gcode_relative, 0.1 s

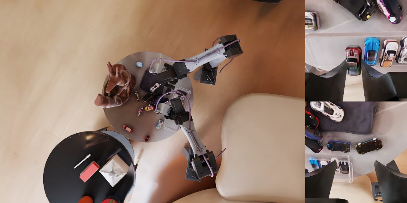R 231 -167 89, 25 4 -97, -17 -98 -8, 77. L 171 32 44, 27 -5 -96, -17 -99 1, 27. Camera 300 26 1290, 2 -4 -100, -99 -16 -1

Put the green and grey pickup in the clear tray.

T1 G91 G1 X0.0 Y0.0 Z0.0 A0.0 B0.0 C0.0 S77.1
T2 G91 G1 X-0.6 Y-0.3 Z-6.3 A0.5 B0.7 C-0.2 S0.0
